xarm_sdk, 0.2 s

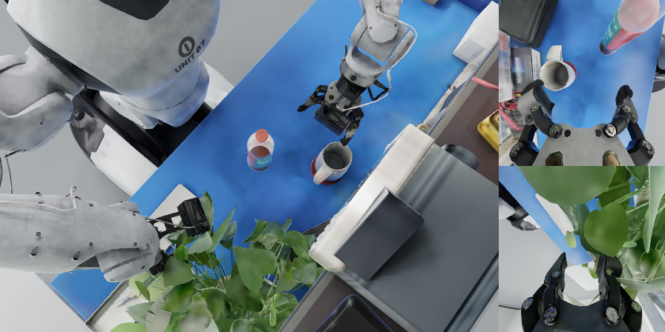R 269 -292 212, 0 1 -100, 90 -43 -1, 55. L 360 157 156, 5 -60 -80, -100 -7 -1, 119. Camera 432 -190 1050, -15 18 -97, 76 65 0
right.set_servo_cartesian([269.3, -291.7, 211.9, -179.6, -0.4, 64.5])
right.set_gripper_position(386)
left.set_servo_cartesian([360.1, 156.7, 155.8, -179.3, -36.7, -86.5])
left.set_gripper_position(839)

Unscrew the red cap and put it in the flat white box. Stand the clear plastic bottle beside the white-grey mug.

right.set_servo_cartesian([270.7, -270.1, 223.4, -179.8, -0.2, 63.5])
right.set_gripper_position(391)
left.set_servo_cartesian([347.2, 160.4, 151.9, -179.6, -39.4, -84.6])
left.set_gripper_position(850)
